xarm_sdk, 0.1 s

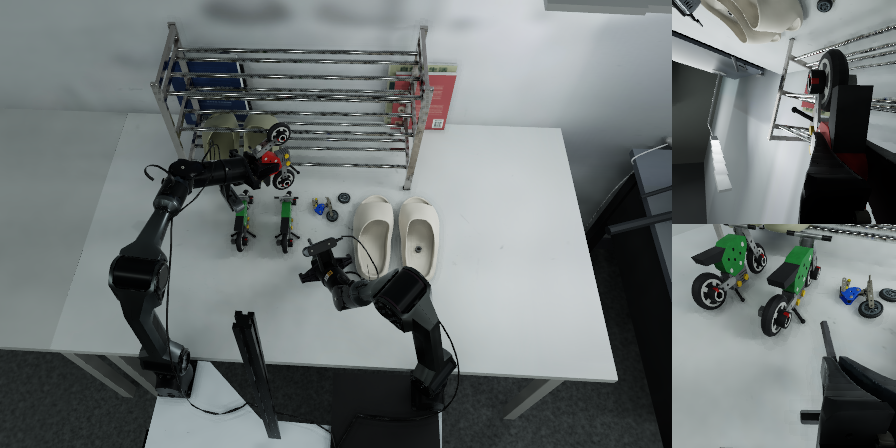R 316 -17 51, 74 38 -56, 46 -89 1, 8. L 434 92 288, 47 -81 -35, 80 55 -22, 23. Camera -349 -123 1351, 51 4 -86, 6 -100 -1
right.set_servo_cartesian([316.3, -16.8, 50.9, 179.4, -56.1, 27.9])
right.set_gripper_position(70)
left.set_servo_cartesian([434.4, 92.1, 287.9, -148.2, 65.6, 154.1])
left.set_gripper_position(195)

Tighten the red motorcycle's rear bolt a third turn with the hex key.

right.set_servo_cartesian([325.6, -20.9, 85.8, 174.8, -55.1, 38.7])
right.set_gripper_position(0)
left.set_servo_cartesian([434.4, 92.1, 287.9, -148.4, 65.6, 153.8])
left.set_gripper_position(0)
